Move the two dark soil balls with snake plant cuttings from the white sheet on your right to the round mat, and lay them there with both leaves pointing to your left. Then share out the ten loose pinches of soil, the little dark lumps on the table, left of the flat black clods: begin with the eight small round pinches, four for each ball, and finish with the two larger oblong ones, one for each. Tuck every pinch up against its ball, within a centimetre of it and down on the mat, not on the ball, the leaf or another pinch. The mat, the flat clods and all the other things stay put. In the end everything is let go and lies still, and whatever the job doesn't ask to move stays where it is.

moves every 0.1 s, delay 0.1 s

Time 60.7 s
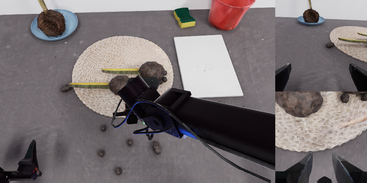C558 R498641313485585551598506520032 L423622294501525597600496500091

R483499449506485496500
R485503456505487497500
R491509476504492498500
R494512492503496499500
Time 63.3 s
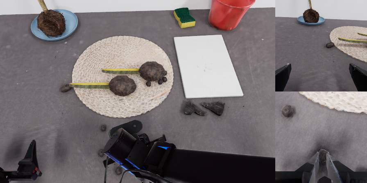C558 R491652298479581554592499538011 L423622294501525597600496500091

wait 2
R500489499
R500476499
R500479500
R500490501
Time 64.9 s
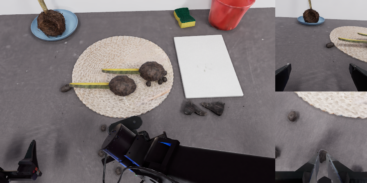C558 R491646298478582553592499539011 L423622294501525597600496500091

hold
R501496509500497500500
R502492517500495500500
R503490527500492500500
R505490532500489500500
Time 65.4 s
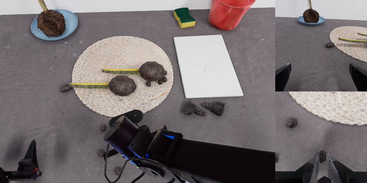C558 R492643304476581553591500542011 L423622294501525597600496500091

R503494525499490499500
R503497525499489499500
R505499528499488499500
R507499531499488500500
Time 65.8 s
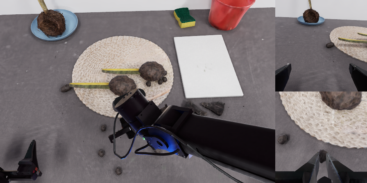C558 R493641314471582550586499551011 L423622294501525597600496500091

R506501532499488500500
R503504532499487500500
R503505530499488500500
R500510524499489500500
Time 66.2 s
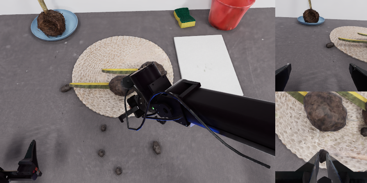C558 R497640330466582546579498561011 L423622294501525597600496500091

R496514517499490501500
R494515513498491501500
R494512512499493501500
R495508509500495501500
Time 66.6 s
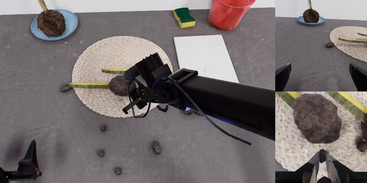C558 R496645336462582542573499568011 L423622294501525597600496500091

R495509505499496501500
R494509504499497501500
R494509503
R494509502
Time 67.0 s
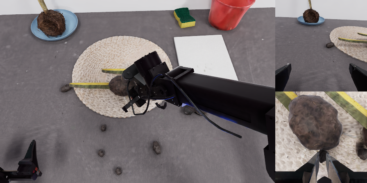C558 R495647338462583541572499569011 L423622294501525597600496500091

R494508503
R494507503
R495504502
R496502501
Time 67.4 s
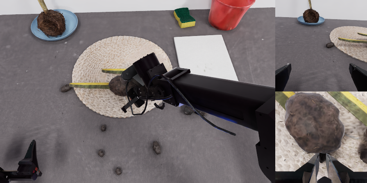C558 R495650339462583541572499569011 L423622294501525597600496500091

R496502500
R496502500
R496502500
R497501499
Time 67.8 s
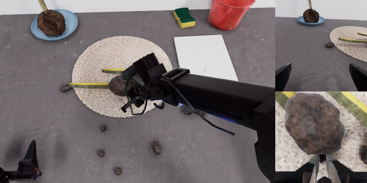C558 R494650339461583541572499570011 L423622294501525597600496500091

R498500499
hold
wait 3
R499500500500500501513
R499500500500500501513
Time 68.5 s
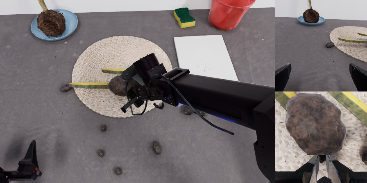C558 R494650339460582540571500571015 L423622294501525597600496500091

R500500501501501500508
R502500502
R502500501
R502500501
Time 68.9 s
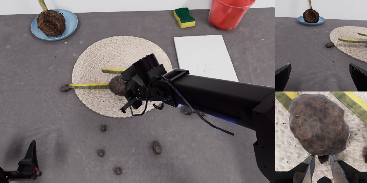C558 R493650338459582540571500571022 L423622294501525597600496500091

R505492497
R508484493
R509476477499497499500
R509474462497494498500
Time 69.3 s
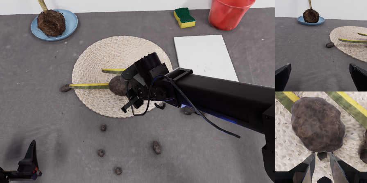C558 R495644336460581542571499571022 L423622294501525597600496500091

R499484444496491497505
R491493432496489496505
R487501427495489495506
R488502429496491495500
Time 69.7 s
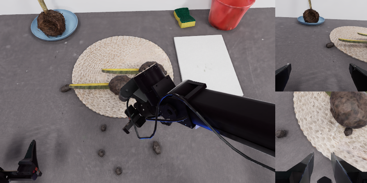C558 R493639312457584533560499580028 L423622294501525597600496500091

R488502431497492496506
R489503431497491496500
R490505439497492496500
R491508446497494496500
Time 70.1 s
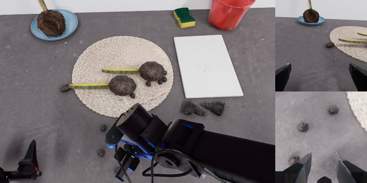C558 R488640286456587524548500588034 L423622294501525597600496500091

R494514467498497497500
R497518484
R500512497
R502504500
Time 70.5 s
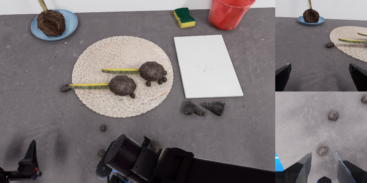C558 R486645276458588521545500589034 L423622294501525597600496500091

hold
R502500500
R502501500
R502501500
R502500499
R502501499
hold
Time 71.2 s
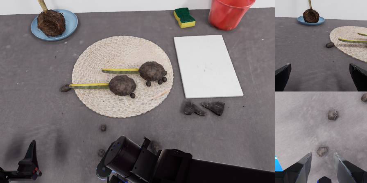C558 R486645277458588522546500589034 L423622294501525597600496500091

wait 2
R499506500
R498512501
R495518502
R494518502
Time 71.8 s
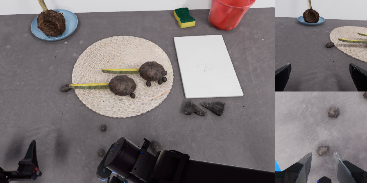C558 R486649277459589522546500589034 L423622294501525597600496500091

R495513502
R497505501500499501475
R498501501500499501475
R499501501500500500486
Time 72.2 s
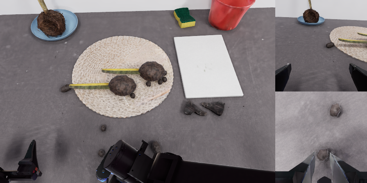C558 R485652277459588522546500589015 L423622294501525597600496500091

R499501501500500500494
R499501500500500500495
hold
hold
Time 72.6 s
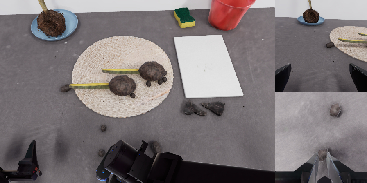C558 R485652277458588522546500589012 L423622294501525597600496500091

R499488501500500500505
R499475501
R500479500
R501491499
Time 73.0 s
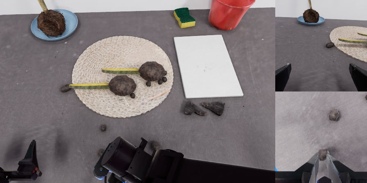C558 R484647277458588522546500589012 L423622294501525597600496500091

R503501498
hold
hold
hold
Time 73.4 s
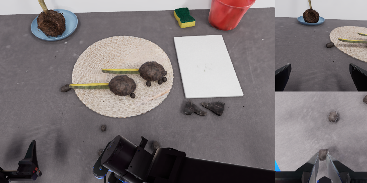C558 R485646277458588521546500589012 L423622294501525597600496500091

R503497509
R505493520501499500500
R507490530502497500500
R508490534503496499500
R507493530502496499500
